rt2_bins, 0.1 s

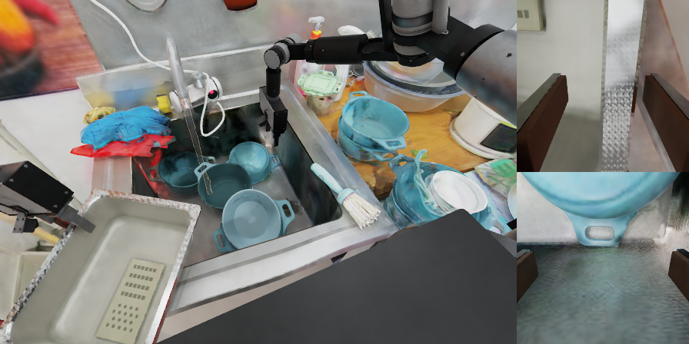R 718 -318 141, -1 -3 -100, 100 -7 0, 74. L 461 227 313, -20 -29 -94, 49 80 -35, 41. Base. Head -22 53. Camera 130 -22 772, 56 -23 -79, -37 -93 1

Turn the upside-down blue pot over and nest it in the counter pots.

0 128 128 128 128 128 128 0 132 132 141 128 128 128 117 128 128 128 128 128
